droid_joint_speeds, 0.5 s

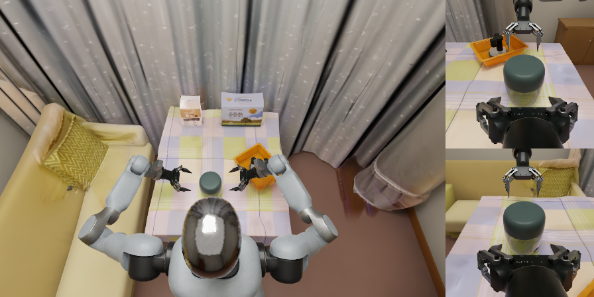R joints -35 55 -8 82 10 -14 -73, 467 -46 124, -1 80 -59, 100 2 0, 102. L joints 41 -39 3 -81 -21 6 74, 462 153 126, 2 -81 -59, -100 -3 0, 102. Camera -164 -28 1425, 54 1 -84, 1 -100 -1

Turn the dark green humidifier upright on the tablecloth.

[0.02, 0.15, -0.18, -0.13, -0.03, 0.06, 0.16, 0.00, -0.01, -0.16, 0.15, 0.05, 0.08, -0.01, -0.17, 0.00]
